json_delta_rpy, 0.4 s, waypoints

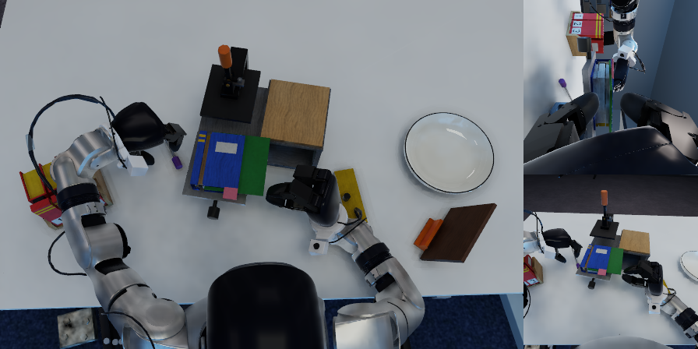R 242 -23 129, 25 97 2, -2 -2 100, 22, tips -13 69 128, -13 99 126, -49 43 59. L 346 186 74, -2 -15 -99, 45 -88 13, 36, tips 9 59 127, 10 104 134, 46 40 57. Camera 1 0 849, 36 -1 -93, -2 -100 0

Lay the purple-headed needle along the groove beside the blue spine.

{"right": {"position": {"x": -0.1, "y": 0.1, "z": 0.0}, "grip": 0.29, "thumb": {"thumb_x": 0.0, "thumb_y": 0.1, "thumb_z": 0.0}, "index": {"index_x": 0.1, "index_y": -0.5, "index_z": -0.1}}, "left": {"position": {"x": 9.2, "y": -9.9, "z": -37.9}, "rotation": {"roll": 2.3, "pitch": 1.1, "yaw": -0.4}, "grip": 0.35, "thumb": {"thumb_x": -0.1, "thumb_y": 0.4, "thumb_z": -0.1}, "index": {"index_x": -0.2, "index_y": -0.8, "index_z": -0.2}}}
